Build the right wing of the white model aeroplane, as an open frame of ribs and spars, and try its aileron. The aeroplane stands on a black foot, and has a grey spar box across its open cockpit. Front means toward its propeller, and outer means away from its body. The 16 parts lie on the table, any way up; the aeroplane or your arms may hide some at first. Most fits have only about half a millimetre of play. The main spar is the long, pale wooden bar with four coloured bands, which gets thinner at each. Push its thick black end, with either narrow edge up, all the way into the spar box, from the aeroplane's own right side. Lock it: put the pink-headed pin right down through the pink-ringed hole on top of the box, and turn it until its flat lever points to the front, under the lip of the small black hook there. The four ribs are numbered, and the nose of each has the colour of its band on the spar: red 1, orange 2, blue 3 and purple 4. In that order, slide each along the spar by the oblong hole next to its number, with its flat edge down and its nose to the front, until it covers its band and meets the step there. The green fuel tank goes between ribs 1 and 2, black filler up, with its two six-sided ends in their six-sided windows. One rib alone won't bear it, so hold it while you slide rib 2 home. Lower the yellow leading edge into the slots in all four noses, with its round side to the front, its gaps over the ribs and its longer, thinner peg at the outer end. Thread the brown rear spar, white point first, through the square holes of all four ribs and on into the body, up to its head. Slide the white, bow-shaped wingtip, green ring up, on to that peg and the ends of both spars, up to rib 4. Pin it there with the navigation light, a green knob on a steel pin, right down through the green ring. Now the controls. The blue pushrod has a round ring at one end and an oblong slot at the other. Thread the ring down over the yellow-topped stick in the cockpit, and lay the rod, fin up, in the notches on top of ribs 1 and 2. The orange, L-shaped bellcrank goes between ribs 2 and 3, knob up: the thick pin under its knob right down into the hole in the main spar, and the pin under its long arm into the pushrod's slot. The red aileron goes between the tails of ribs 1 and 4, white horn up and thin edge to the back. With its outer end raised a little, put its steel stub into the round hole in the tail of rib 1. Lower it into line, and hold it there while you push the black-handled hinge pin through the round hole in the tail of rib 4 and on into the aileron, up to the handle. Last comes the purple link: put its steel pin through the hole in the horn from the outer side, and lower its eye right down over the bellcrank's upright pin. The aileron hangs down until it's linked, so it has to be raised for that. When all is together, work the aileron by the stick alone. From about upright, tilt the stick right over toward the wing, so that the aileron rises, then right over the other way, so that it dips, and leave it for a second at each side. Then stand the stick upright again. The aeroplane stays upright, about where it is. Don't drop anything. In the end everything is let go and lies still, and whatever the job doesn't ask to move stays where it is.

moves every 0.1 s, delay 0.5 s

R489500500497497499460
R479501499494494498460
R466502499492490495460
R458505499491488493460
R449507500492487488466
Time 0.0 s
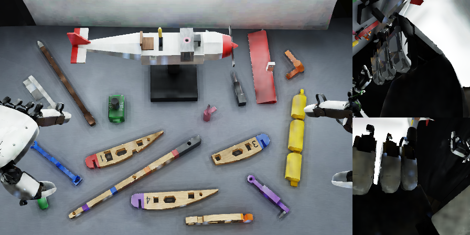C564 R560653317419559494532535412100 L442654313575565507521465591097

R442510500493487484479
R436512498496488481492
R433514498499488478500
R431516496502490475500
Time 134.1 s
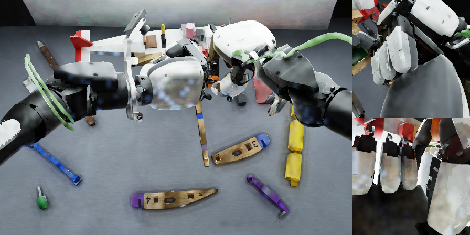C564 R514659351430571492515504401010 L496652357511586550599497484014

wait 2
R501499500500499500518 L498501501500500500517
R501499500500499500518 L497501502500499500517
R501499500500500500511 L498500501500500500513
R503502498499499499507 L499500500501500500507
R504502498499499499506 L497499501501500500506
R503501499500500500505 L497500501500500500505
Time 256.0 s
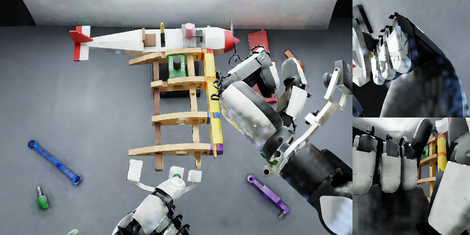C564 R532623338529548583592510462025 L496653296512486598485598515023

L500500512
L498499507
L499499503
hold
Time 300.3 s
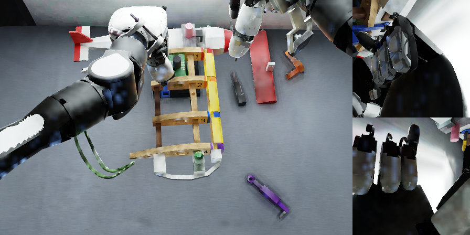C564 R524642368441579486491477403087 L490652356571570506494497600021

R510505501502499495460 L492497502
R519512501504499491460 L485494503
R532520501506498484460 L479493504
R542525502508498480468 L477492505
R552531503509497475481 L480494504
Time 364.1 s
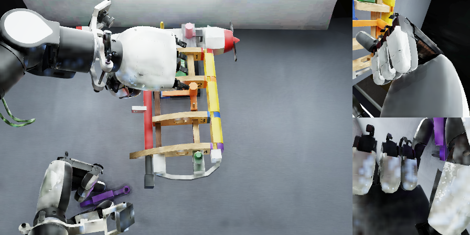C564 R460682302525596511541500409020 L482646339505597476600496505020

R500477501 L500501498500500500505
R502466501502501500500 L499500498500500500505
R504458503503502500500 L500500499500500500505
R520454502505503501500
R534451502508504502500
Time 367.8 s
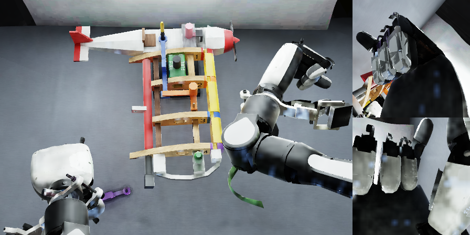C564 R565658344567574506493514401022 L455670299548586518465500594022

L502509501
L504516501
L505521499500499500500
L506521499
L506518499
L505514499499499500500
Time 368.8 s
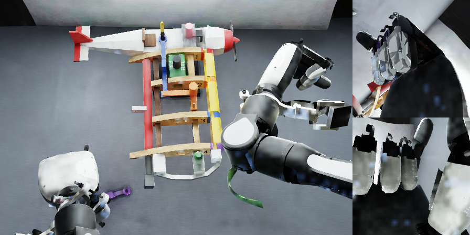C564 R565658344567574506493514401022 L456678299547586519463500593022

hold
hold
L500501500500500500476
L500501500500500500476
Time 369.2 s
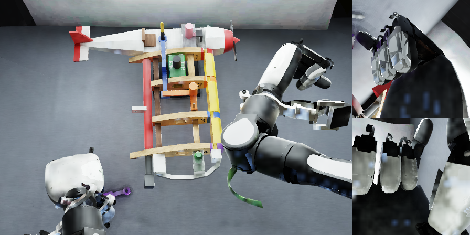C564 R565658344567574506493514401022 L457682299547586519463500593022

L500501500500500500487
L500500500500500500493
L500500500500500500493
L500500500500500500493
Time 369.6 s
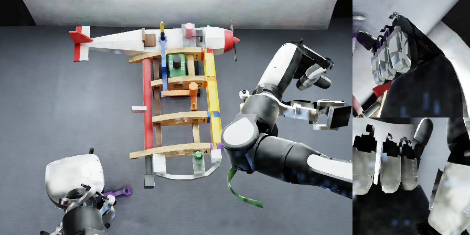C564 R565658344567574506493514401022 L457682299547586519462500593019

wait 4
L500489499
L501478498
L501467501501500498493
L502459505503500495493
L507452515507502488493
L513447523511504481493
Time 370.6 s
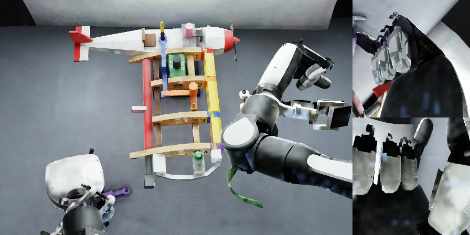C564 R565658344567574506493514401022 L457682299547586519462500593011

L517450532512506477493
L519454539512508475493
L524465541508510475493
L526474543505512478493
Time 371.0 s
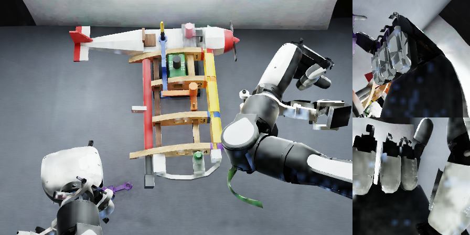C564 R565658344567574506493514401022 L459673299550585519463501593011

L522486537502511483493
L520495531500510487493
L515507521498507492493
L510515514499505496493
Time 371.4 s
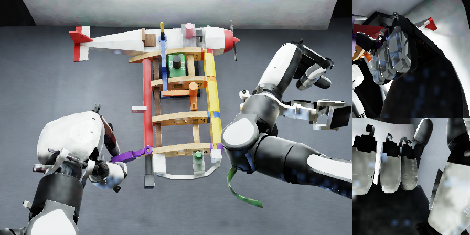C564 R565658344567574506493514401022 L471653311580556522474499596011

L506517508
L503517503
L503509501
L502503500
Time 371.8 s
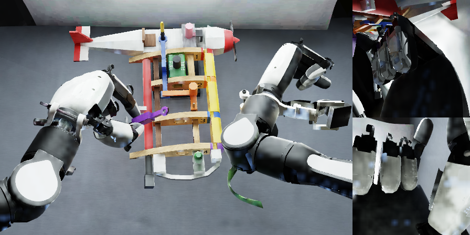C564 R565658344567574506493514401022 L478647324592536514485501599011

hold
hold
hold
L501500500
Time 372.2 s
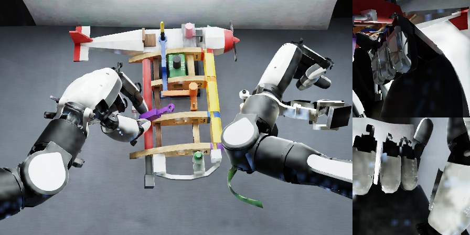C564 R565658344567574506493514401022 L481653328594532509489503599011

L503500498502499499493
L502500501
L499500504
L500500504
L500500503
L500500502
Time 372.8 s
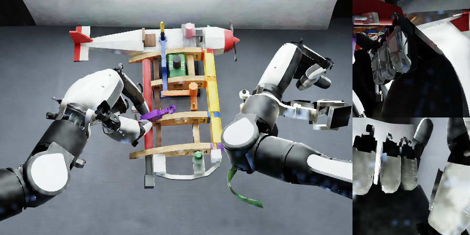C564 R565658344567574506493514401022 L481653328594532509489503599011

L501499502
L501499502
L501499503
L500500502
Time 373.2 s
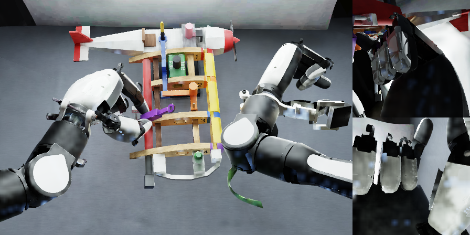C564 R565658344567574506493514401022 L481654329594532510489501599011

L501500502
L501499502
L501499503
L501499502
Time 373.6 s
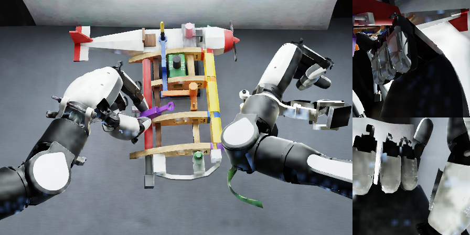C564 R565658344567574506493514401022 L481653330594532511488501599011

hold
hold
hold
L499500501500500497493
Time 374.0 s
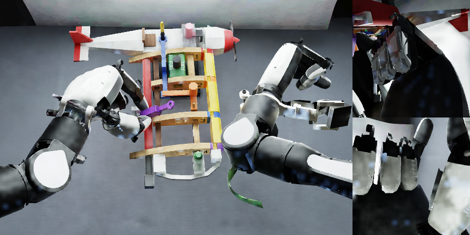C564 R565658344567574506493514401022 L481654331594532511489501599011

L498500503501500494493
L498501504501500497493
L499502504
L501501504
L500500504
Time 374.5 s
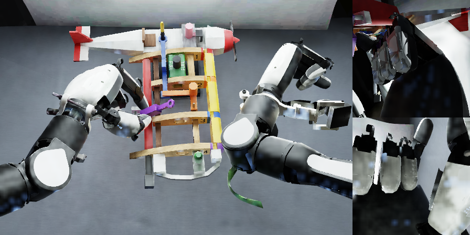C564 R565658344567574506493514401022 L481653331595531511488501599011

L500500502
L500500501
hold
hold
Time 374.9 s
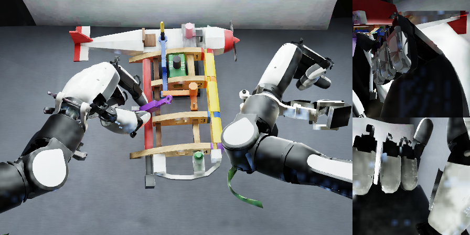C564 R565658344567574506493514401022 L481653333596527511488501599011

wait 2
L502499499499501501493
L503499498499501503493
L504497498499500505493
L504496499500500507493
L506494500500499507493
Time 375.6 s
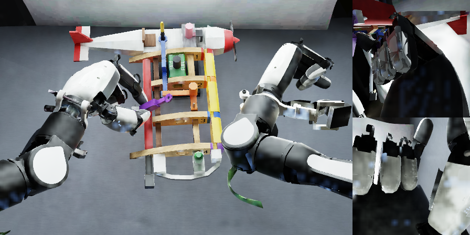C564 R565658344567574506493514401022 L481653333596527511488501599011

L506494500499499508493
L507494500499499508493
L508494500499499508493
L509495501500499509493
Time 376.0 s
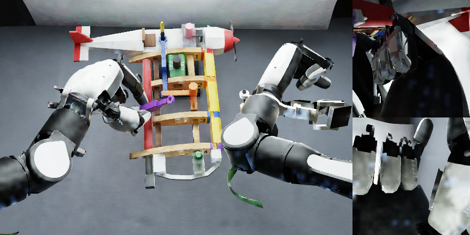C564 R565658344567574506493514401022 L481654333593535510489501599011

L510495501500499509493
L511497500499499509493
L512497500499499509493
L511498501500499508493
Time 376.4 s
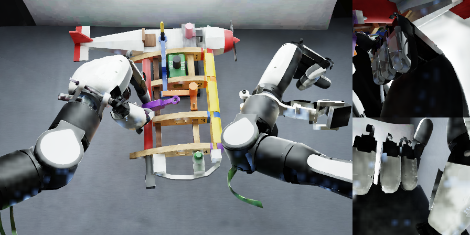C564 R565658344567574506493514401022 L482652333587548509489500599011

L510499502500499508493
L509499501500499507493
L510499500500500505493
L507500500500500503493
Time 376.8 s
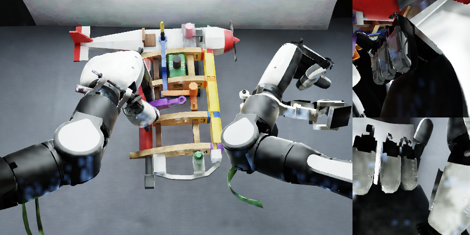C564 R565658344567574506493514401022 L484652334579561510488499599011

L505500500500500502493
L503500500
L503500500
L503500500
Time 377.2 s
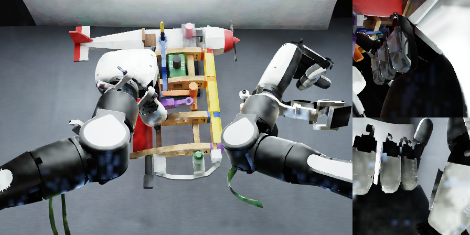C564 R565658344567574506493514401022 L487651334571570510488498599011

L502500500
hold
hold
hold
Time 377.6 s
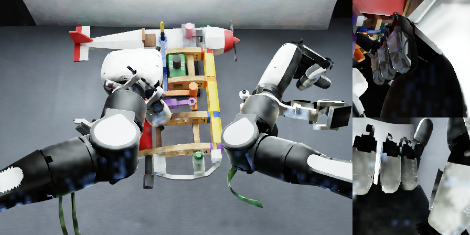C564 R565658344567574506493514401022 L488651334569572511488497599011

hold
hold
hold
L501500500
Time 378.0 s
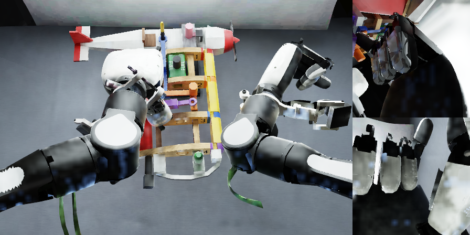C564 R565658344567574506493514401022 L488651334569572511488497599011

hold
hold
hold
hold
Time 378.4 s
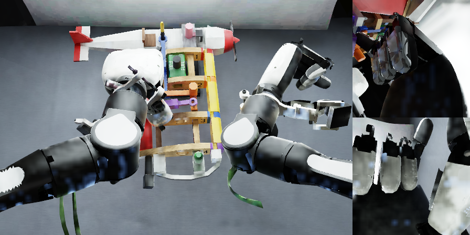C564 R565658344567574506493514401022 L488652334569572510488497599011

hold
hold
hold
L499500500499500501493
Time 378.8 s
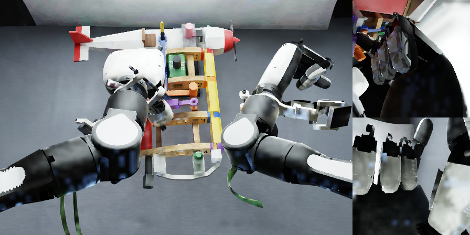C564 R565658344567574506493514401022 L489651334569572510488497599011

L499501500499500502493
L500501500500500503493
L500501500500500505493
L500502500500500505493
L501501500499500504493
L500501500499500505493
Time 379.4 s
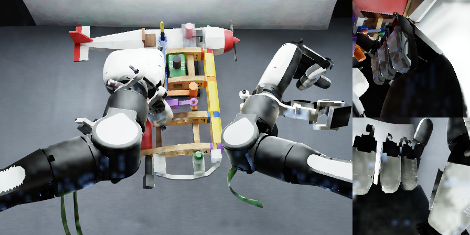C564 R565658344567574506493514401022 L489652334568572510488498599011

L500501500499499505493
L501501500500500503493
hold
hold
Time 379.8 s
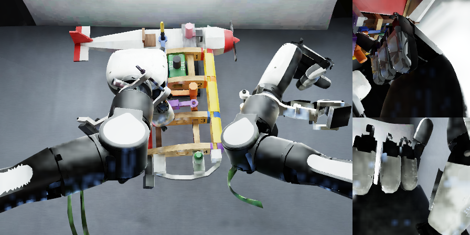C564 R565658344567574506493514401022 L489652334565576510488497599011

hold
hold
L499501500500500502493
L499501500500500503493
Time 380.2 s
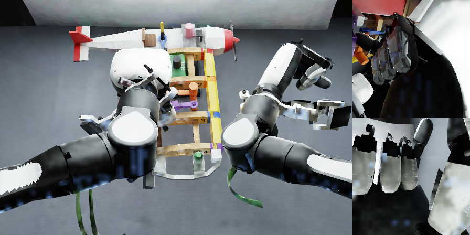C564 R565658344567574506493514401022 L489652334561579510488497599011

L500501500499500503493
L500501500499499504493
L500501500500499504493
hold
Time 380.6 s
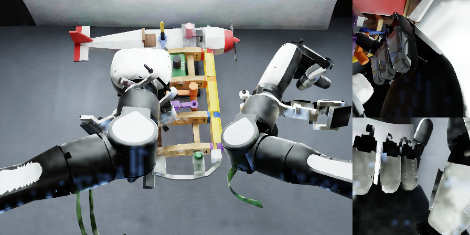C564 R565658344567574506493514401022 L489652334561579510488497599011

hold
hold
hold
hold
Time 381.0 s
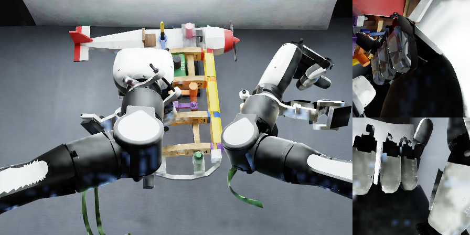C564 R565658344567574506493514401022 L489653334557582509488497599011

hold
L500500501500500501516
L500500502500500501516
L500499502500500500512
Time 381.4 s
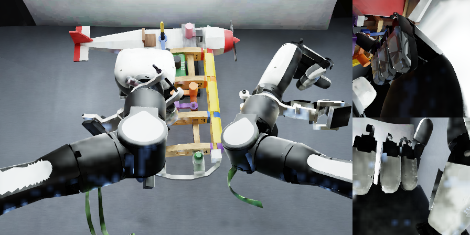C564 R565658344567574506493514401022 L489653334556582510488497599011

L500499501500500500507
L500500500500500500505
L500500500500500500505
hold
L501489498500500500496
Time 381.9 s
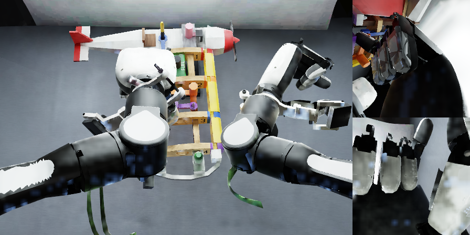C564 R565658344567574506493514401022 L489653334555583510488496599014

L501479497
L498474504500499498500
L496476509500498496500
L492485527499495491500
L491493542499493486500
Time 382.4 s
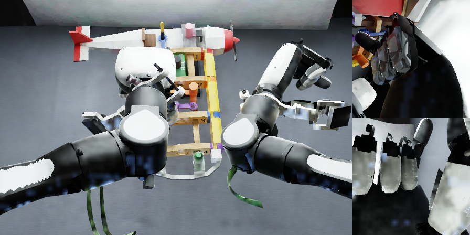C564 R565658344567574506493514401022 L489653334555583510488496599017

L486497556499491483500
L484499562499490482500
L487499556500492483500
L491499547501493486500
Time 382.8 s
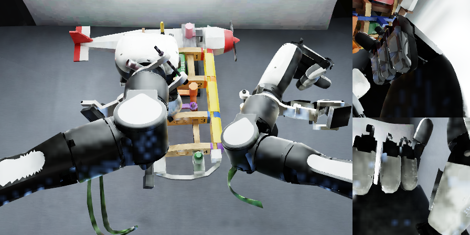C564 R565658344567574506493514401022 L490645335557582509489497599017

L494500536502495490500
L498501528502496492500
L499502520501498494500
L500501515501498495500
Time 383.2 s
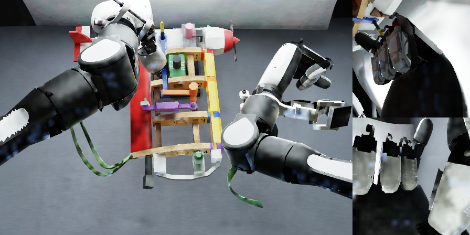C564 R565658344567574506493514401022 L485643356574565515477504597017

L500500509
L498501503
hold
hold
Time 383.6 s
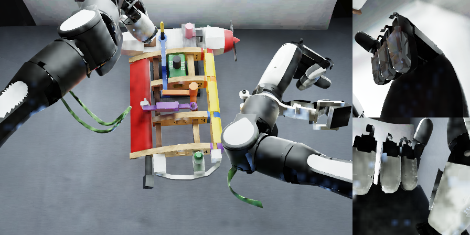C564 R565658344567574506493514401022 L482642369581554522470505595017

hold
L507506502
L513510504499501501500
L517511503
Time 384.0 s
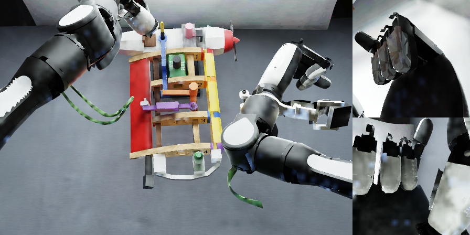C564 R565658344567574506493514401022 L482642373583550524469506595017

L518508503
L514506502
L509505502
L504503501
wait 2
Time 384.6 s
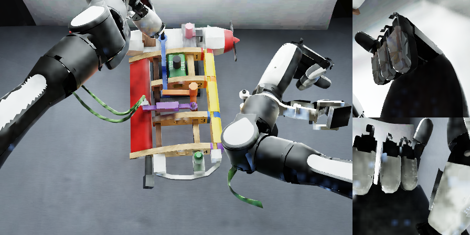C564 R565658344567574506493514401022 L486645374583551523470506595017

hold
L500500500500500500485
L501500499500500500485
L501500499500500500493
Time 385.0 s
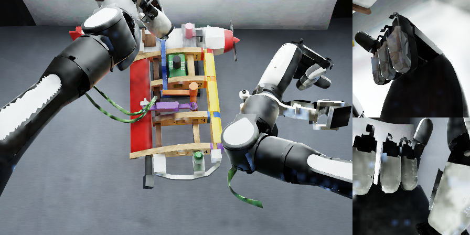C564 R565658344567574506493514401022 L489646375583551522470507595017

hold
hold
hold
L499500498501500500500
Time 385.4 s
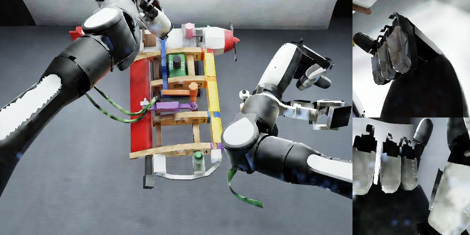C564 R565658344567574506493514401022 L489646375583551522470506595009

L499500496502500500500
L499500492503500501500
L499500490503500501500
L499501488503500500500
L499502488504500500500
L499503487504501500500
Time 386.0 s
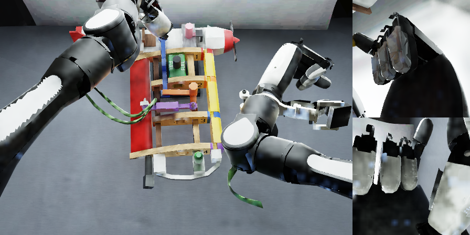C564 R565658344567574506493514401023 L490646375583550523470505595004

L500504487503501501500
L500504488502501500500
L501505489502501500500
L501505490
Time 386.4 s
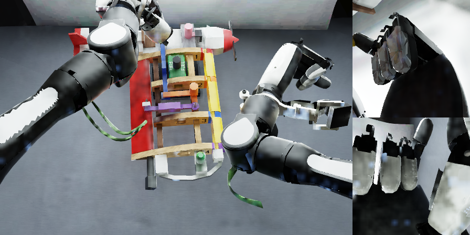C564 R565658344567574506493514401023 L489646372582550527469499595004

L501505491
L501505493
L501504495
L501504495
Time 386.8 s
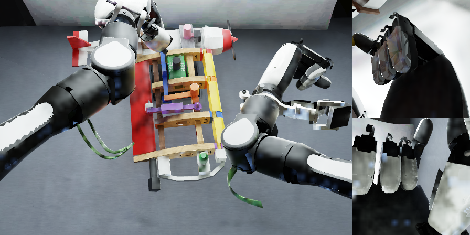C564 R565658344567574506493514401023 L489646369582548531469493595004

L502504495
L501504495
L501504496
L501503497
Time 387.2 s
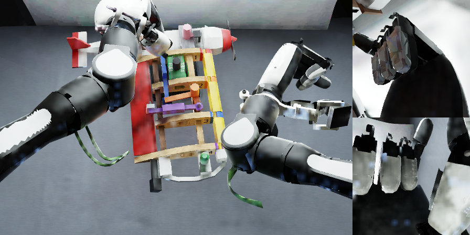C564 R565658344567574506493514401023 L489647368582548531469492595004

L501503498
L501503498
L501503498
L501502499
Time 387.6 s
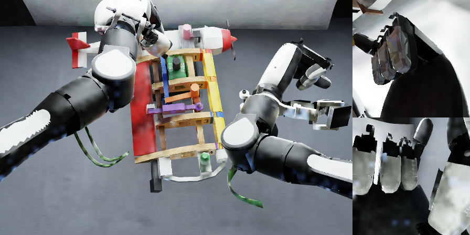C564 R565658344567574506493514401023 L489647367582548531469492595004

L501502499
L500502499
L499502500
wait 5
L499502496503499500500
L499502492505497500500
L499503492504498501500
L500503494503500501500
L501503496
L500502497
L500502497
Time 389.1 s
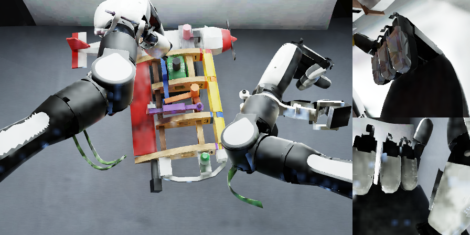C564 R565658344567574506493514401023 L489647366582546532468491594004

L501502497
L502502498
L502502498
L502502498
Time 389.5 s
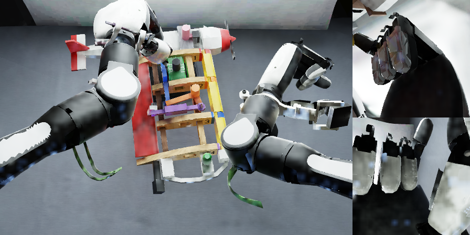C564 R565658344567574506493514401023 L489647365582545536466487593004

L501502498
L501502498
L500502498
L501502498
L501502498
L501502498
L501503496501500501500
L502504494502499501500
L502505493503500501500
L501506493
L502507493501502502500
L503507493
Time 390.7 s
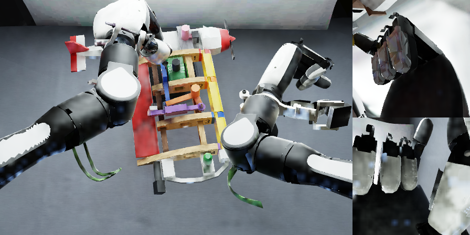C564 R565658344567574506493514401023 L489647365582545536466487593004

L503507493
L503507494
L503507495
L504506495
